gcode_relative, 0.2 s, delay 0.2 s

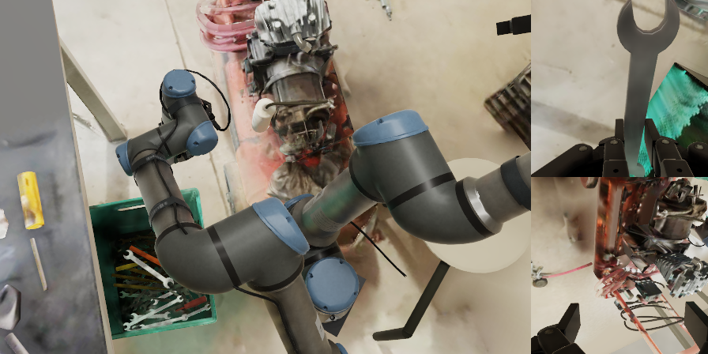R -50 -652 826, 61 1 -80, 55 72 42, 88. L 518 -280 234, 1 30 -95, -90 41 12, 20. Camera 80 4 1716, 13 -23 -97, -88 -48 0

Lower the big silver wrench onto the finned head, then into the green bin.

T2 G91 G1 X-3.5 Y-8.9 Z52.3 A-0.7 B-0.7 C-6.1 S0.0
